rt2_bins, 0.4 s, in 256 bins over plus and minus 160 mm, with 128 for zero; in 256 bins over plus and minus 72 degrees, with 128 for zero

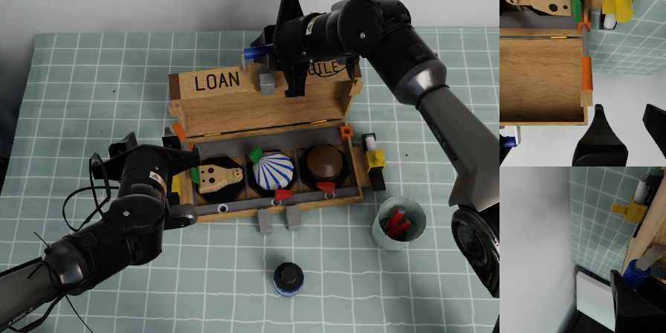R 449 -1 207, 36 54 -76, -87 -11 -49, 16. L 327 165 165, 79 10 -60, -12 99 1, 45. Camera 3 0 849, 38 3 -93, 0 -100 -3

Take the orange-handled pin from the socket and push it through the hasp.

0 140 130 125 128 127 128 255 131 103 131 126 132 128 176
